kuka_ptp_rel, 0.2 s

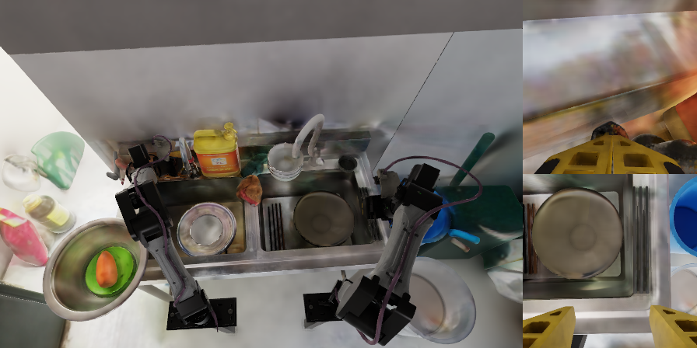R joints -36 71 70 -69 -14 -33, 233 -328 387, 41 1 -91, 1 -100 -1, 50. L joints 23 130 91 -11 43 22, 542 322 243, 70 -44 -57, -36 -90 25, 0. Camera -101 11 1140, 53 0 -85, -5 -100 -2

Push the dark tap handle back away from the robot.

R: GRIP(50.0)
L: PTP_REL {A1 0.01, A2 -0.02, A3 0.21, A4 -0.48, A5 0.01, A6 0.59}
